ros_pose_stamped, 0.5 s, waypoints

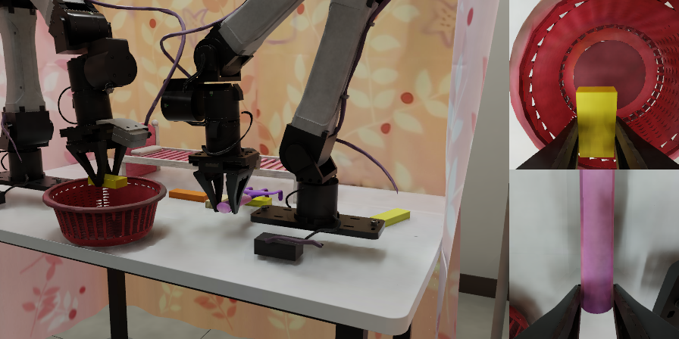R 2 -152 46, 1 -4 -100, 4 -100 4, 27. L -75 37 92, -1 -15 -99, -100 0 1, 28. Camera -689 -517 269, 89 40 -20, 41 -91 1
right_pose: {position: {x: 0.0015, y: -0.1516, z: 0.0463}, orientation: {x: 1.000, y: 0.019, z: 0.005, w: 0.018}}
right_gripper: {position: 0.0274}
left_pose: {position: {x: -0.0747, y: 0.0367, z: 0.0919}, orientation: {x: 0.704, y: -0.706, z: 0.052, w: 0.055}}
left_gripper: {position: 0.0285}

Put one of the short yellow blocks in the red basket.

right_pose: {position: {x: -0.0153, y: -0.1513, z: 0.0603}, orientation: {x: 1.000, y: 0.003, z: 0.009, w: 0.010}}
right_gripper: {position: 0.0000}
left_pose: {position: {x: -0.0780, y: 0.0221, z: 0.0469}, orientation: {x: 0.704, y: -0.703, z: 0.071, w: 0.074}}
left_gripper: {position: 0.0004}
